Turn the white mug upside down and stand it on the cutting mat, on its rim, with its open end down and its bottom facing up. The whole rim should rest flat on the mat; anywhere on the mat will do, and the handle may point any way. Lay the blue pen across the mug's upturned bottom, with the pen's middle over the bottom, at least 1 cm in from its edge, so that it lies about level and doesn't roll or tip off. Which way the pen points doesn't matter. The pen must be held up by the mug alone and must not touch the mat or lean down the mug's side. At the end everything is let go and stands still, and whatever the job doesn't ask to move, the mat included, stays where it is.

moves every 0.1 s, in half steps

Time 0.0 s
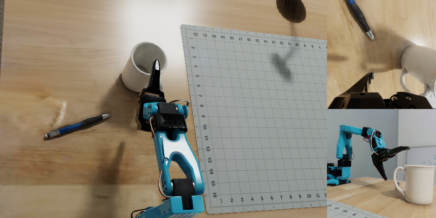C560 R550686328499594533496533406115

R497500501510512506461
R492500503522524515461
R489500500535536526471
R485498501544544536491
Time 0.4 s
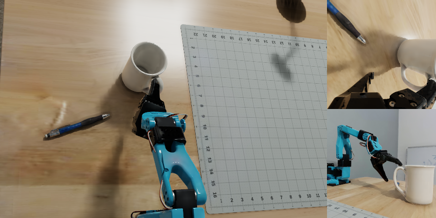C560 R549686328495584554464549421077

R483496500546542543500
R483496500544538547500
R482498502540536552500
R481498504541532556500
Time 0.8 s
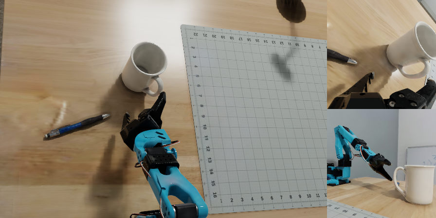C560 R547685329488561578430551450077

R481498516537526559500
R478502524532522562500
R475510531529516565500
R473506541530512567500
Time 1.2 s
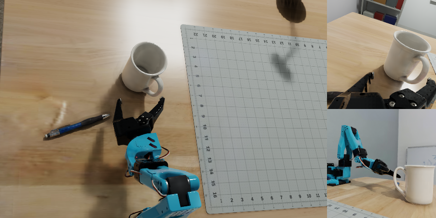C560 R542683336481526595404514476077

R477506538523506552500
R480504529518502537500
R488504515507500520500
R492508503
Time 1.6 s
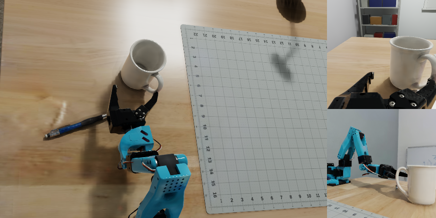C560 R541683340479515597402500478077

R496504500
R496504500
R496504500
R496504500
R496504500
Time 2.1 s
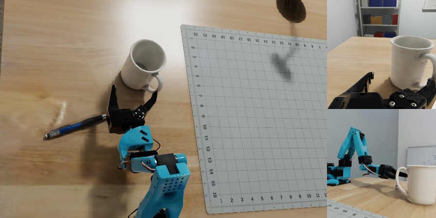C560 R540683340478515596402500478077

R498502499
hold
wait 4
R501502515504502500500
R502502529506502500500
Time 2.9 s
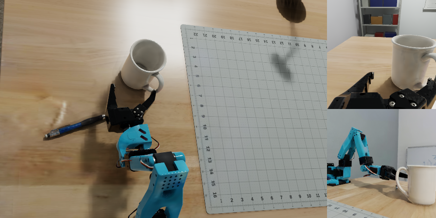C560 R539684341478514597403500478077

R506498541510506502500
R511498545512508502500
R518502543510508502500
R521500540510510502500
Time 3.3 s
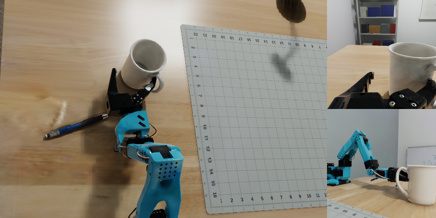C560 R540683350481504598402500481077

R522500536508510501500
R521500534506508500500
R518500526504506500500
R516500519503506499500
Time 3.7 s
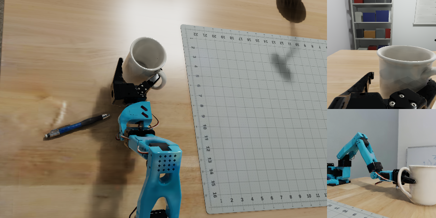C560 R543683356485500599401500485077

R511502511
R509502504
R508500501
R506500502
R506502502
